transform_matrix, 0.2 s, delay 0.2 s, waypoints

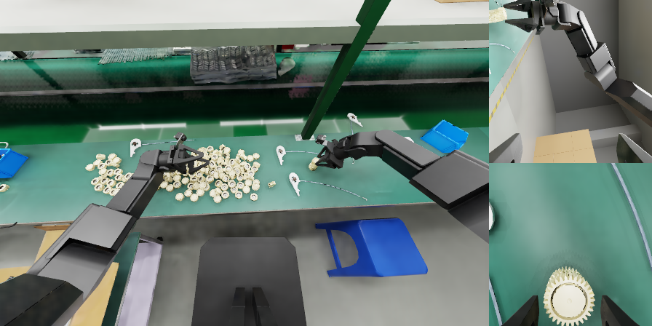R 557 -296 73, 19 38 -91, 90 -43 1, 40. L 483 159 204, 1 -100 9, -14 8 99, 60. Base. Camera 218 24 641, 50 0 -87, 0 -100 0
right matrix: 0.382 0.905 0.189 0.557 0.821 -0.426 0.379 -0.296 0.423 0.010 -0.906 0.073; gripper: 0.040
left matrix: 0.991 -0.136 0.008 0.483 0.020 0.084 -0.996 0.159 0.135 0.987 0.086 0.204; gripper: 0.060
base: 0.000 0.000 0.000

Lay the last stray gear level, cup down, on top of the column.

right matrix: 0.374 0.908 0.189 0.557 0.826 -0.418 0.378 -0.294 0.422 0.014 -0.906 0.071; gripper: 0.060
left matrix: 0.990 -0.144 0.012 0.483 0.024 0.082 -0.996 0.159 0.142 0.986 0.084 0.205
base: 0.000 0.000 0.001
